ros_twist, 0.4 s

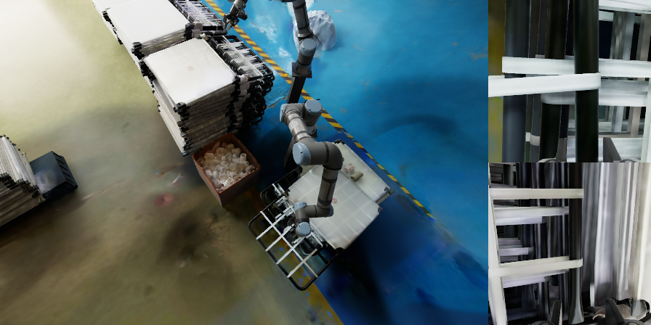R 619 -364 881, 52 24 -82, 63 54 56, 39. L 6 968 339, -13 -13 -98, -72 -67 18, 33. Camera 388 1268 1934, 2 -45 -89, -100 -7 2

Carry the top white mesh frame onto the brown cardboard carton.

right_twist: {linear: {x: 0.000, y: 0.000, z: 0.000}, angular: {x: 0.00, y: 0.00, z: 0.00}}
right_gripper: {position: 0.038}
left_twist: {linear: {x: -0.003, y: -0.001, z: -0.014}, angular: {x: 0.00, y: 0.00, z: 0.00}}
left_gripper: {position: 0.032}
